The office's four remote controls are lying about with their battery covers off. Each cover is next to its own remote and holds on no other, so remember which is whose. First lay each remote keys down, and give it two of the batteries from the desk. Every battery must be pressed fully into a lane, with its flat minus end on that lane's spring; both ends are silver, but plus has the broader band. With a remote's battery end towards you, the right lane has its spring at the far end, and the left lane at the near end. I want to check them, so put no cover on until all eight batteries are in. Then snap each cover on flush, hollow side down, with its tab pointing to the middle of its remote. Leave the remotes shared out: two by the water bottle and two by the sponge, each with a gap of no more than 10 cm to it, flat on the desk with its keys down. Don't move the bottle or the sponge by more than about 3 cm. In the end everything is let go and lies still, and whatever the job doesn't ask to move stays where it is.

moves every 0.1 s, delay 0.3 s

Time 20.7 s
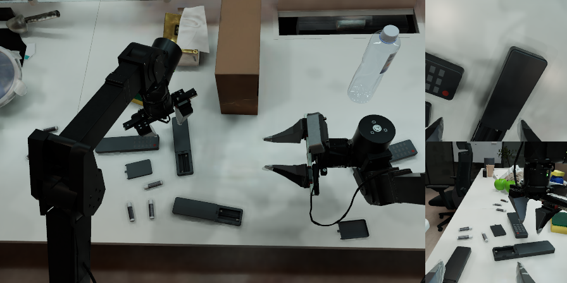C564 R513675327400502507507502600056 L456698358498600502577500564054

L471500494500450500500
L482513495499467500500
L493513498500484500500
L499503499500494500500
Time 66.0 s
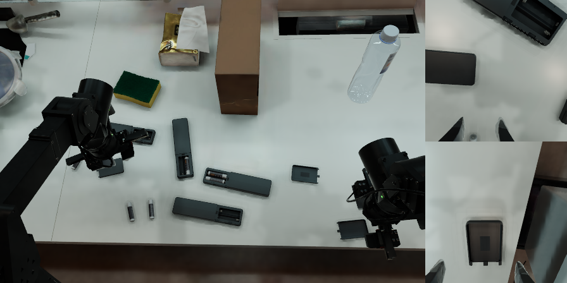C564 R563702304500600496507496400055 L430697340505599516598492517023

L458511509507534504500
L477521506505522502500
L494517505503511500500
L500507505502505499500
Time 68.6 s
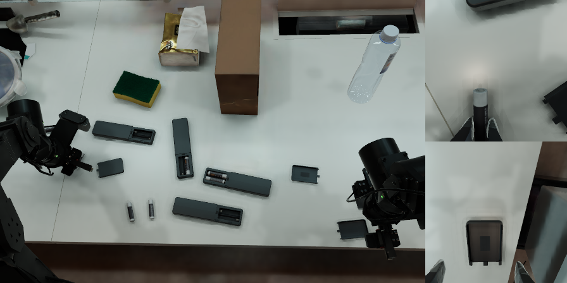C564 R563702304500600496507496400055 L407712344512597522591498458009

L574488471495531508492
L571494471495531508492
L569496473496531508492
L569496473496531508492
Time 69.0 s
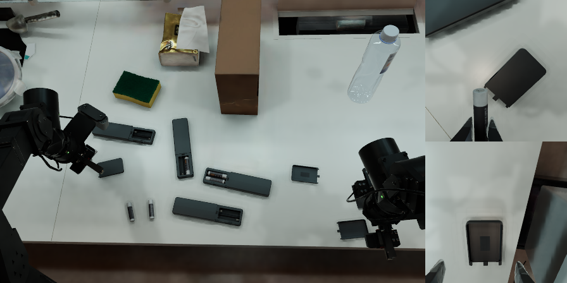C564 R563702304500600496507496400055 L426699339512598518575503434009

L569496473496531508492
L569495474497531507492
L569496475497530506492
L569496475496531506492
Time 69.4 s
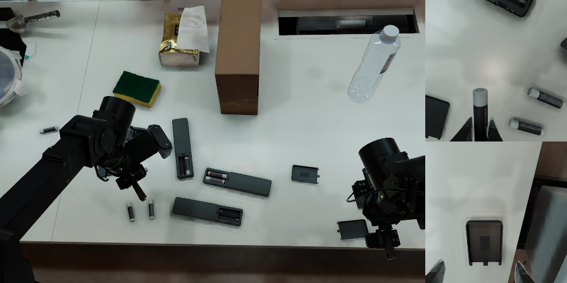C564 R563702304500600496507496400055 L454698328509599510541505409009

L567498476495531505492
L565500476495530505492
L542514482497521504492
L521526489498512503492
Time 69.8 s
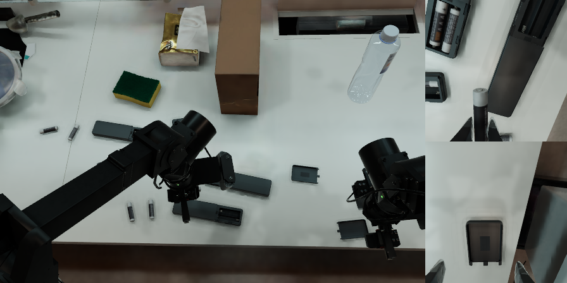C564 R563702304500600496507496400055 L482697318506600502501502400009

L505520497499504502492
L501508501
hold
hold
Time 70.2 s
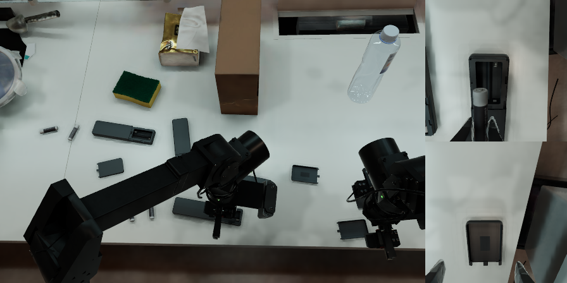C564 R563702304500600496507496400055 L494704312503600497481498402009

hold
hold
hold
hold
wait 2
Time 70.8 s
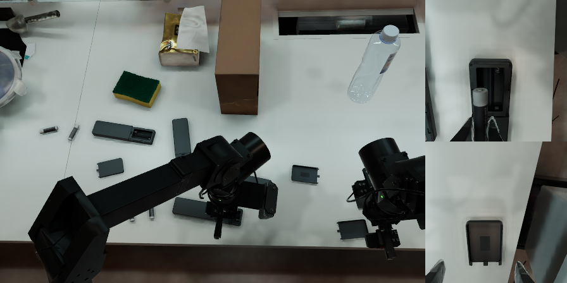C564 R563702304500600496507496400055 L494704312503600498481498402009

hold
L500506500
L501514500
L502516501
L502515501
L503510501
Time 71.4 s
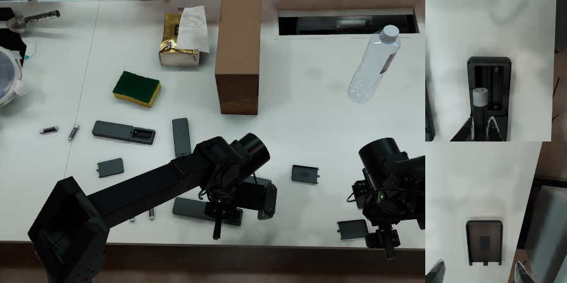C564 R563702304500600496507496400055 L494705312502600498481498402009

L504506501
L505503501
L507502500
L508501500
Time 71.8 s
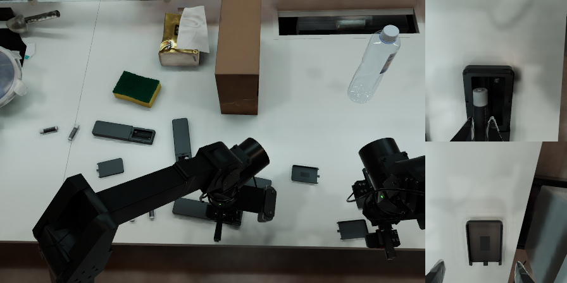C564 R563702304500600496507496400055 L494709312503600498481498402009

L507501499
L504502499500500500514
L502502499500500500508
L502502499500500500505
